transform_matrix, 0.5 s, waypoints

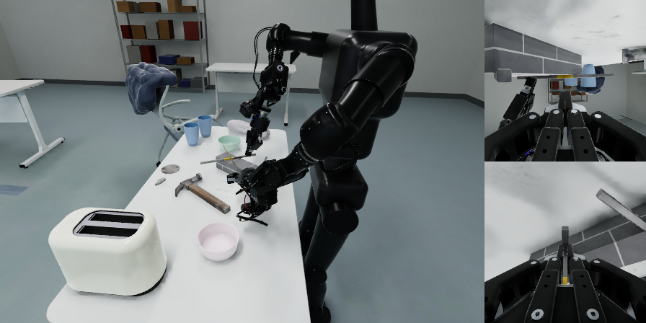R 351 -79 75, 32 13 -94, -38 93 0, 8. L 367 115 91, 35 -87 -36, 93 37 0, 3. Camera 283 904 572, 8 -87 -48, -100 -10 0
right matrix: -0.868 -0.380 0.320 0.351 -0.356 0.925 0.131 -0.079 -0.346 0.000 -0.938 0.075; gripper: 0.008
left matrix: -0.130 0.929 0.346 0.367 0.331 0.369 -0.868 0.115 -0.935 0.002 -0.356 0.091; gripper: 0.003

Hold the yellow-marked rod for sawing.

right matrix: -0.868 -0.381 0.320 0.351 -0.357 0.925 0.131 -0.078 -0.346 0.000 -0.938 0.073; gripper: 0.000
left matrix: -0.143 0.928 0.344 0.366 0.347 0.372 -0.861 0.115 -0.927 -0.004 -0.375 0.082; gripper: 0.000
